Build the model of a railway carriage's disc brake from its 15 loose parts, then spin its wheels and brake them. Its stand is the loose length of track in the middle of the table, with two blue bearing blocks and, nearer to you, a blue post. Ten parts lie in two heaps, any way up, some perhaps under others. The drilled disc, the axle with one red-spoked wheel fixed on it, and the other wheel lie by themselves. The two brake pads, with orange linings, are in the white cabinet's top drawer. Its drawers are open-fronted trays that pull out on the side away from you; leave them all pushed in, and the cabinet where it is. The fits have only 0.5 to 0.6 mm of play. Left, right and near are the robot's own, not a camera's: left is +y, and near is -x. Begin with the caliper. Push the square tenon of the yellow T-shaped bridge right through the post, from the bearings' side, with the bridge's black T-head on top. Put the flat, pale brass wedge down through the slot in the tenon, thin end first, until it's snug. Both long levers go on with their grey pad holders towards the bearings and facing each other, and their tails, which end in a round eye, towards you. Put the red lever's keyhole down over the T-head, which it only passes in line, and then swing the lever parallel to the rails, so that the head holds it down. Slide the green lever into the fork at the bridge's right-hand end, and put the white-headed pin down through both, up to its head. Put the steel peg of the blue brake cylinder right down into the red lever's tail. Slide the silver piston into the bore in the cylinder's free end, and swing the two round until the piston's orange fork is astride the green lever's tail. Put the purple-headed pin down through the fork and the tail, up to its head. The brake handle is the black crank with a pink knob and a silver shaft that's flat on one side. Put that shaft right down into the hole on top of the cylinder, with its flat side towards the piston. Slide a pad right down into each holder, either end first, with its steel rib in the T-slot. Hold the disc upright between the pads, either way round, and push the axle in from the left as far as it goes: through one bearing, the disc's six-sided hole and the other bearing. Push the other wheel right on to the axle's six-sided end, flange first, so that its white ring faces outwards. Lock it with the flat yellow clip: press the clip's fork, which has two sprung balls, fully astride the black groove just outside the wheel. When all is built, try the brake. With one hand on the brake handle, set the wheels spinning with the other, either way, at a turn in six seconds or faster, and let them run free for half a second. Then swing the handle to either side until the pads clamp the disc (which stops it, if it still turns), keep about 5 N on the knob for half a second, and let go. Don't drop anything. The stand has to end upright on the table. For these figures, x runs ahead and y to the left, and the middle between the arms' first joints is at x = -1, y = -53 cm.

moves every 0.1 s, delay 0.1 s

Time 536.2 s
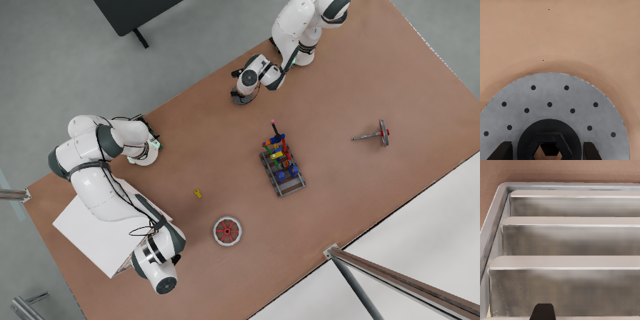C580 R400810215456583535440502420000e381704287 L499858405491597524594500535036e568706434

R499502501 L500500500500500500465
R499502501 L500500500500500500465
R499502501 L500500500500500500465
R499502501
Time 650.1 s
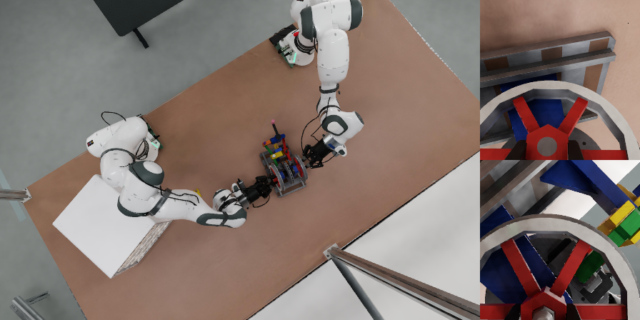C580 R543839285582516555471430565031e412739262 L575839299447570452542473413031e578717414

R508500503507501504490 L487500494506501503490
R509500504503501502490 L486500493503501503490
R509500504497501499490 L486500494497501501490
R509500504493501497490 L486500494492501499490
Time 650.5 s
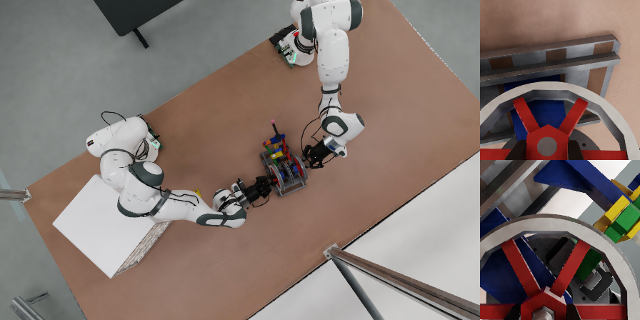C580 R543839285582516554472428564031e411739261 L576839299447571454542475413031e578717414

R508500504489501496490 L486500494488501497490
R508499504487501495490 L486500494486501496490
R508500504492501498490 L486500494492501498490
R508500504499501501490 L486500494499501501490
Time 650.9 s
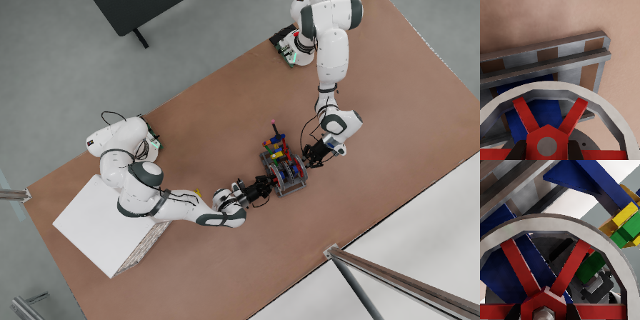C580 R543839285583516553469435569031e411739261 L576839299449568448541466415031e577716415

R508500504503501503490 L487500495503501503490
R507500503505501504490 L488500495506501504490
R505500502505501504490 L491500496505501504490
R503500502503500503490 L494500497503501503490
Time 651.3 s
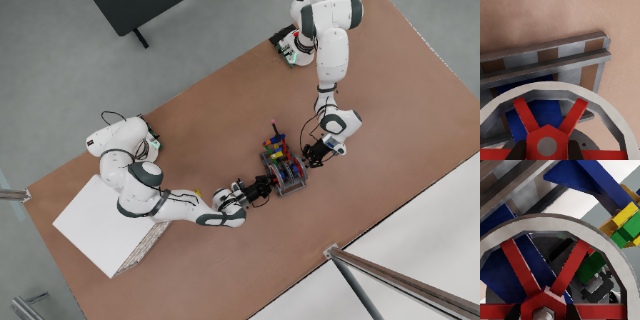C580 R543839285583516553470432567031e411739261 L575839299449570450542469415031e578716415

R503500502502500502490 L494500497502502503490
R501500501 L497500498502502503490
R499500500 L500500499502502503490
L500500500502502503490
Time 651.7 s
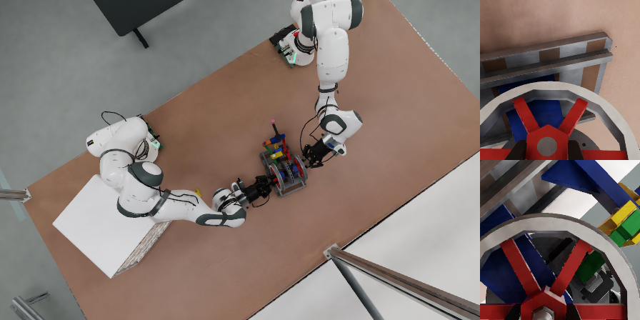C580 R543839285583516553470432567031e411739261 L575839299448569450542470414031e578716415

L500500500501501502490
hold
hold
hold
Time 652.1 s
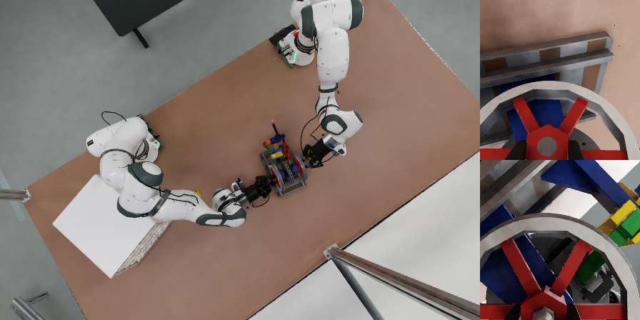C580 R543839285583516553471431567031e411739261 L575839299448569450542470414031e578717415

R499500500501500501528 L500500500501501501528
R499500500501500501528 L500500500501501501528
R499500500500500501528 L500500500501501501528
R500500500500500500519 L503501500501500499519
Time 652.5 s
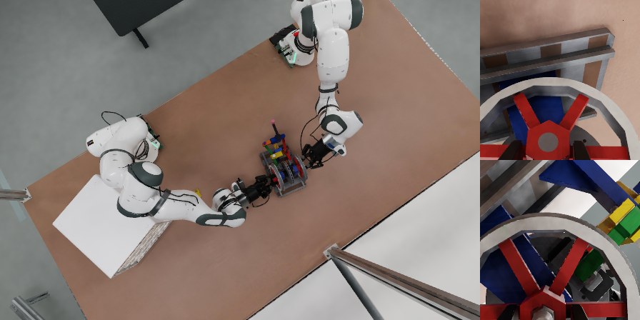C580 R543839285583516553472430566054e411739261 L574838299446568451542471414052e578717415

R498500499499500500505 L508503502501499498506
R496500498 L509503503
R490499494 L509500505
R484497491 L509497508
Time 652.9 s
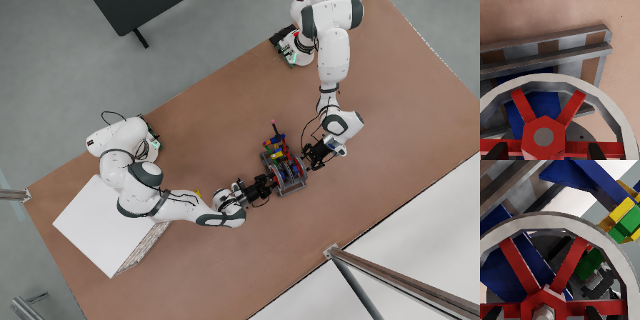C580 R543839284583516553472430566059e410739261 L575837298446568451542471414059e578716415

R473496487497499500500 L512491512
R462494485496498500500 L515485517
R449495485487494501500 L517480522
R440497485478490501500 L518478526
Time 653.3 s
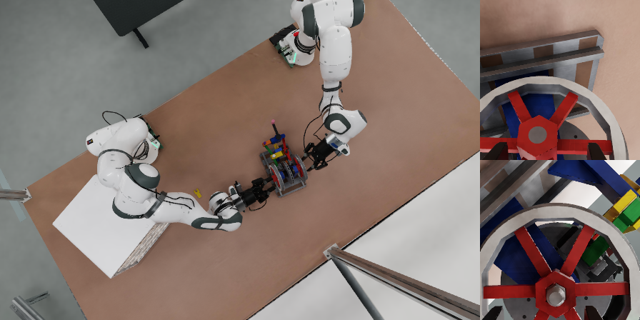C580 R538838278584517552472431567059e406736260 L579834300447569451542471414059e579714417

R433500487466484502500 L515481524
R429502490458479503500 L511485522
R426504492453473503500 L506492517
R426505492450469504500 L502498513
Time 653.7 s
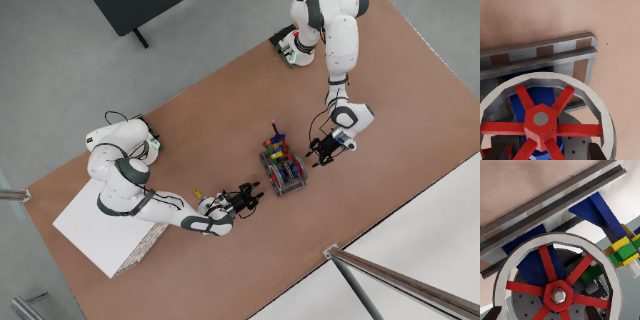C580 R520839272575535556460457581059e400726265 L583828304447569450542471414059e581711422

R426506491451465503483 L501502510
R427507490453462503483 L501503508
R427508489458458502485 L501503507
R428509488461455502500 L501503507
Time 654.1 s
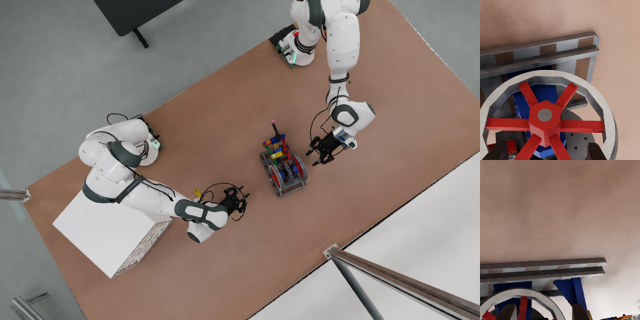C580 R500841268553563557431492572042e396715275 L583828305447569451542471414059e582710423

R430508487466451502500 L501502506
R430506488471449502500 L501500504
R431505488477446502500 L501499502
R431504487481445503500
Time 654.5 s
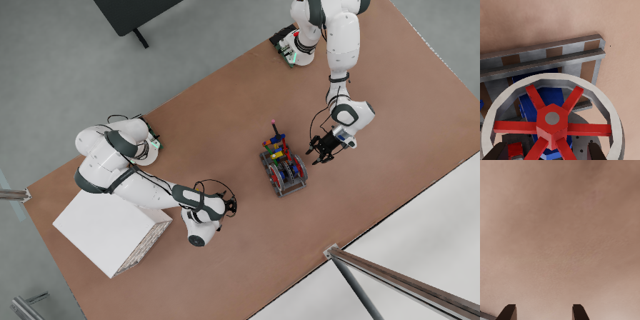C580 R478844263519583553403507524042e394710282 L583828306447569451542472414059e582710424

R431504486486444504500
R433502484490443504500
R441501484496447505500
R447500484499451505500
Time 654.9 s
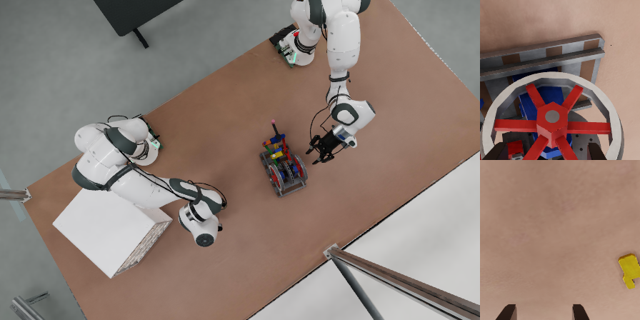C580 R460846260491588547403503476042e393709283 L583828306447569451542471414059e582709424

R460499486501462504500e509503501
R471501488502471503500
R482501491502481502500
R490501493501487502500
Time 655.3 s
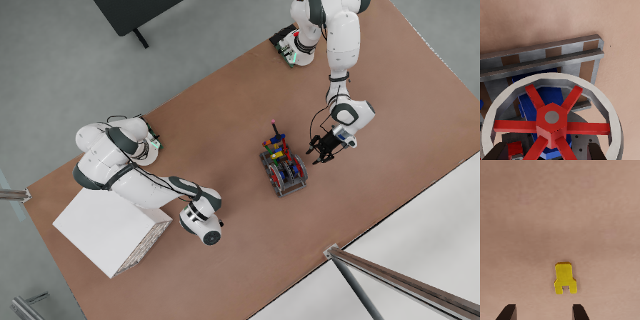C580 R450846258475587542414501448042e394709283 L583828306447569451542471414059e582709424

R494500494501491501500
R496500493500493501500
R496500493500494501500
R496501493500495501500
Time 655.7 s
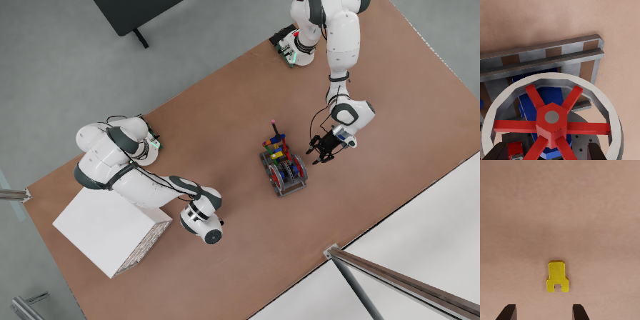C580 R449846257473587541417500444042e395709284 L583828306447569451542471414059e582709424

R498501495501496501500
R499501497
R501502499
R501502499
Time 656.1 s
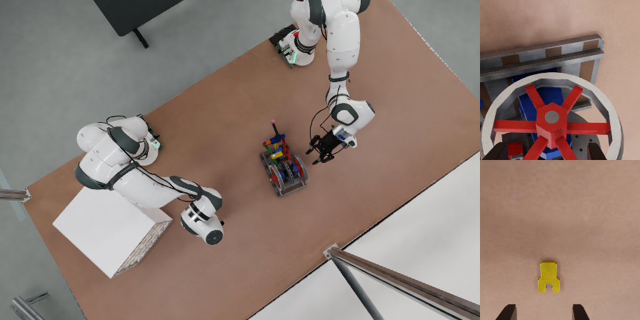C580 R448845256471587541419500442042e395709283 L583828306447569451542471414059e582709424

R501502500
hold
hold
hold
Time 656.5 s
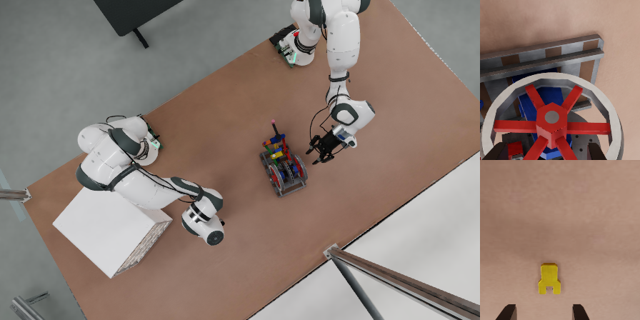C580 R449846256471586541419500442042e396710283 L583828306447569451542471414059e582709424

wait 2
R498503502
R497507504
R493518508
R490529512
R488538516
R487543518498501499500
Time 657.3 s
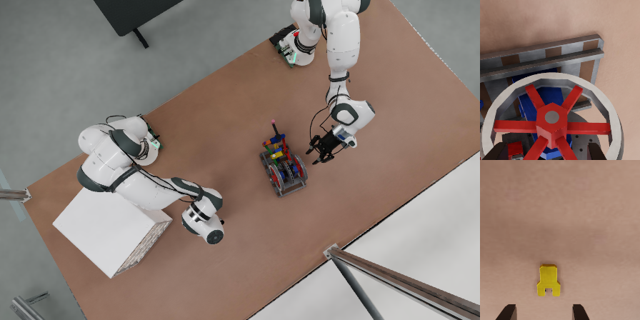C580 R447851258470586542419500442042e397711281 L583828306447569451542471414059e582709424

R488539517
R490533514
R493524510497502500500
R495518507497502500500
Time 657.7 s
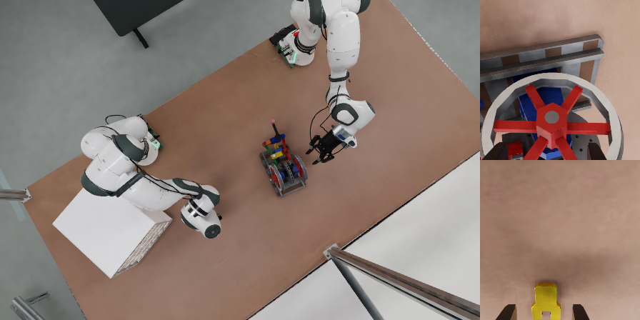C580 R443862263470585543419501441042e398714278 L583828306447569451542471414059e582709424

R497513505497502500500
R498511504497502500500
R498509503497502500500
R498508503497503500500
